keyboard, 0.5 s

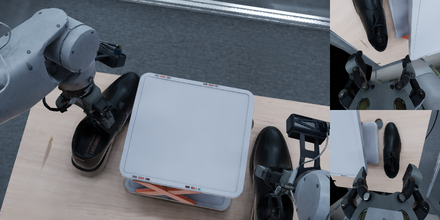R 237 850 190, -5 92 39, 97 14 -19, 106. L -153 855 316, 5 98 -18, 84 -14 -53, 104. Camera 1048, 0 93 36, 100 0 0

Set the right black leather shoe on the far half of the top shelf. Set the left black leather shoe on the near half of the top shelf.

R> d9 f36 s25 i1 q4 l5 z14 L> a17 f34 s2 k1 q2 j6 z16
